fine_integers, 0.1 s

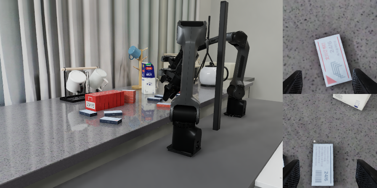R 350 -154 108, 64 -8 -76, -14 -99 -2, 59. L 220 33 52, 48 4 -88, 8 -100 0, 60. Camera -344 999 261, 59 -79 -17, -80 -60 1
35005,-15440,10764,29122,-2122,10741,5941,22031,3332,5243,-30228,-1232,-7766,5983

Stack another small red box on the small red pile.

32302,-23980,8404,28110,-4340,10205,6014,21124,2157,6245,-29177,-1842,-9499,6010
